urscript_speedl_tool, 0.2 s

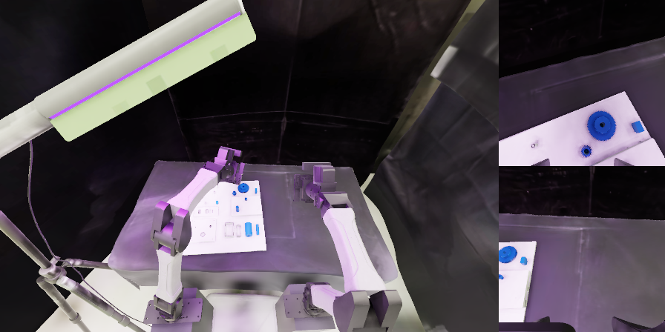R 231 657 445, -2 66 75, 100 1 2, 74. L -80 743 591, 20 73 65, 95 1 -30, 73. Camera 882, 1 74 68, 100 -1 0

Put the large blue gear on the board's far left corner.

speedl(in_tool([0.000, 0.000, 0.000, 0.00, 0.00, 0.00]), a=5) # right
rq_move(1) # right
speedl(in_tool([0.004, 0.039, 0.068, -0.08, -0.08, 0.09]), a=5) # left
rq_move(2) # left
